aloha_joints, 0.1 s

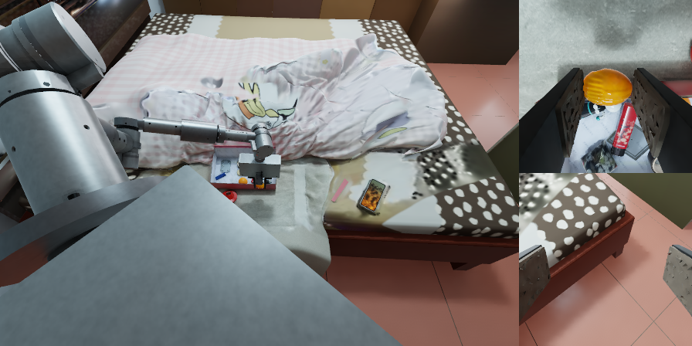R joints 113 -101 -66 -78 10 51 -5, 729 -409 272, 74 -1 -68, -1 -100 0, 78. L joints 70 82 -57 -74 -36 71 104, 491 424 87, 1 0 -100, -63 78 0, 32. Torso joints 199. Base. Head 42 53. Camera 68 41 914, 45 41 -80, 67 -74 0
[1.214, 1.426, -0.994, -1.287, -0.634, 1.243, 1.809, 0.41, 1.972, -1.766, -1.157, -1.369, 0.171, 0.895, -0.093, 1.00, 0.199, 0.000, 0.000, 0.000, 0.729, 0.924]

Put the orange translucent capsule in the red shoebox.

[1.180, 1.415, -1.005, -1.256, -0.606, 1.248, 1.782, 0.32, 1.972, -1.766, -1.157, -1.369, 0.171, 0.895, -0.093, 1.00, 0.199, 0.000, 0.000, 0.001, 0.728, 0.924]
